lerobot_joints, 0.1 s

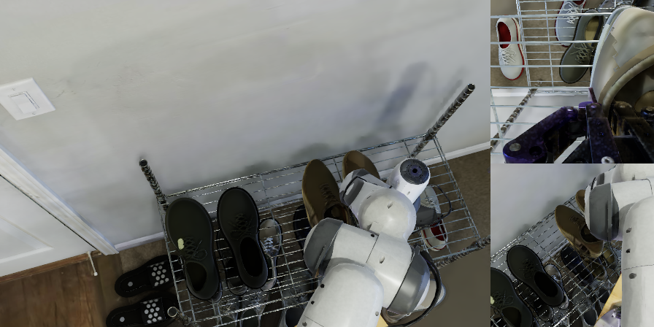R joints -61 81 -6 -75 8 159 -48, 263 -616 -225, -1 -10 -100, 34 93 -10, 8. Camera 132 -27 1256, 30 -19 -93, -54 -84 0
{"j1.pos": -60.7, "j2.pos": 80.8, "j3.pos": -5.5, "j4.pos": -74.8, "j5.pos": 8.1, "j6.pos": 159.3, "j7.pos": -48.1, "grip.pos": 9}

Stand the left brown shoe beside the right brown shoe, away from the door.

{"j1.pos": -60.7, "j2.pos": 80.8, "j3.pos": -5.5, "j4.pos": -74.8, "j5.pos": 8.1, "j6.pos": 159.3, "j7.pos": -48.1, "grip.pos": 4}
